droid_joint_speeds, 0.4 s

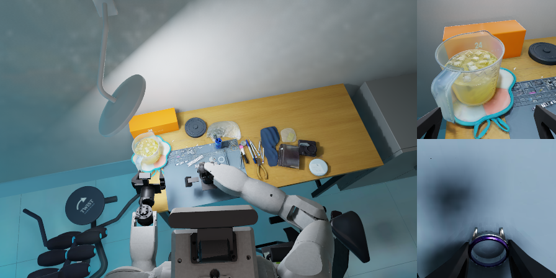R joints -31 -28 65 101 51 -54 91, 425 -13 12, -1 -1 -100, 99 10 -2, 39. L joints -30 4 3 -126 4 25 0, 459 239 138, 95 -2 -32, -3 -100 -2, 89. Camera 45 14 1327, 43 -3 -90, -6 -100 0

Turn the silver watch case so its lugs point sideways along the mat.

[0.02, 0.00, 0.00, -0.01, 0.00, 0.01, -0.02, 0.62, 0.00, 0.00, 0.00, 0.00, 0.00, 0.00, 0.00, 0.01]
